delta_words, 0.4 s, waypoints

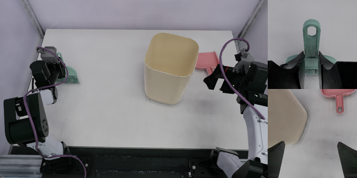R 333 754 474, -20 53 82, 95 30 4, 96. L -349 822 614, 5 25 97, 100 -3 -4, 24. Camera 956, -1 87 50, 100 1 0

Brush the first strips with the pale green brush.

R right 0 tipaway 0 L right 6 down 41 near 138 tipnear 9 cw 1 tipright 3 close 24
